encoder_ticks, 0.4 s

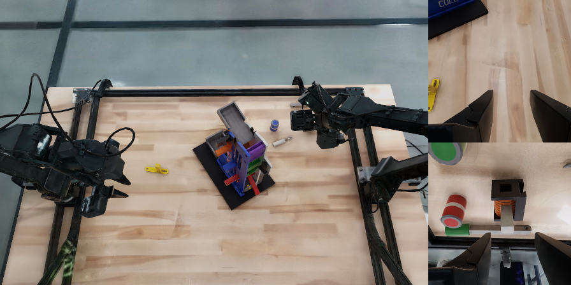R joints -40 76 39 -33 21 -139, 222 -293 90, 49 3 -87, -7 100 0, 36. L joints -11 49 53 -58 2 -12, -46 238 223, -13 -57 -81, -99 3 14, 30. Camera -310 11 1041, 43 1 -90, 0 -100 -1
1594,2909,2493,1677,2288,469,36,1928,2606,2646,1385,2067,1917,30

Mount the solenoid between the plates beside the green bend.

1569,2936,2471,1740,2274,434,37,1928,2606,2646,1385,2067,1917,30
